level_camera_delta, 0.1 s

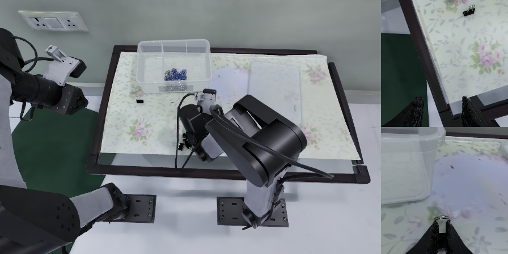R 66 627 355, 25 37 90, 97 -11 -22, 9. L -297 458 261, 13 94 32, 93 -1 -37, 36. Camera 662, 0 93 38, 100 0 0

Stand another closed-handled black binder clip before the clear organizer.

R497498502510503507495 L500500500500500500501
